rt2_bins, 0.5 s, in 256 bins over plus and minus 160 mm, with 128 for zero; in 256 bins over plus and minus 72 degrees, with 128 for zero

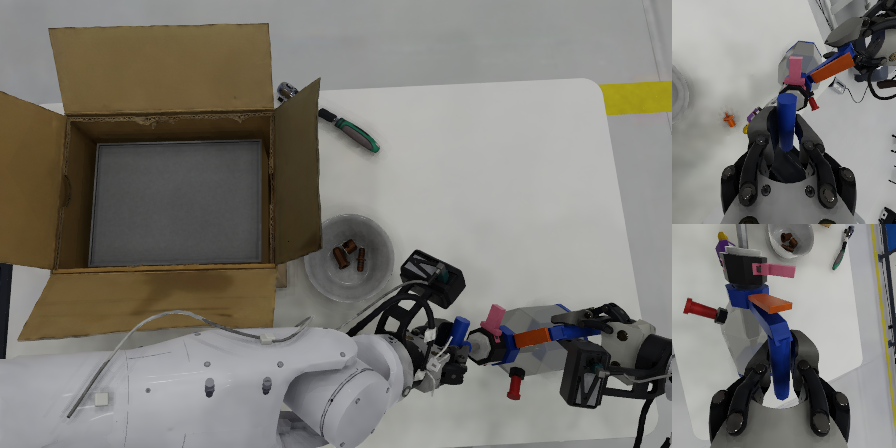R 352 -280 159, 43 62 -65, 89 -18 41, 16. L 330 -136 184, 16 -67 -72, -53 -67 51, 20. Camera 302 16 970, 24 -2 -97, -6 -100 0

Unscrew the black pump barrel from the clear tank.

0 128 126 128 129 129 128 255 128 123 128 129 129 126 255
